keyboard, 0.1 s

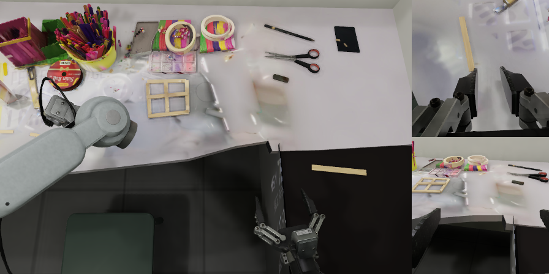R 185 702 101, -17 27 95, 98 0 17, 100. L -332 805 274, -53 82 20, 35 0 94, 23. Camera 854, 4 95 31, 100 -4 0

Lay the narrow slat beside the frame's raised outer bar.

L> a8 f1 s2 q1 x1
